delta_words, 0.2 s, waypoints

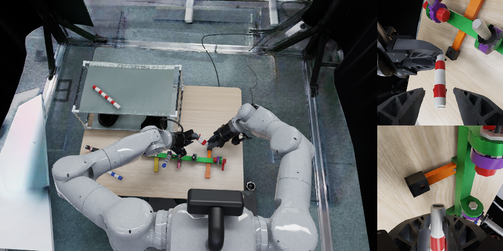R 90 1240 423, -66 70 -26, -20 -50 -84, 16. L 25 1184 425, 65 71 27, -66 71 -26, 35. Camera 1304, 0 92 38, 100 0 0

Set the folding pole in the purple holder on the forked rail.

R right 0 tipaway 0 close 15 L right 4 down 7 away 1 tipaway 0 open 1
